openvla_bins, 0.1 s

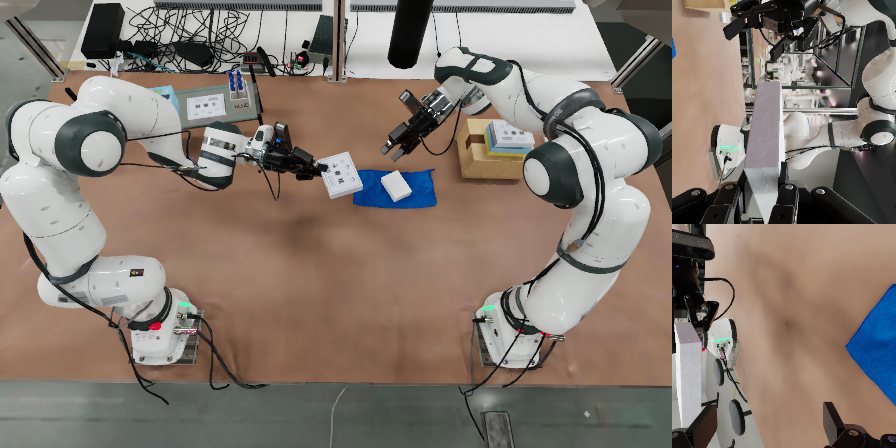R 157 -207 1111, -70 64 30, 46 9 88, 88. L -37 -153 1040, 95 26 -15, -2 -44 -90, 25. Camera 1159, 2 -40 -91

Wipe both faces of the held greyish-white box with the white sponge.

134 128 133 135 140 124 254 128 130 127 128 122 116 0
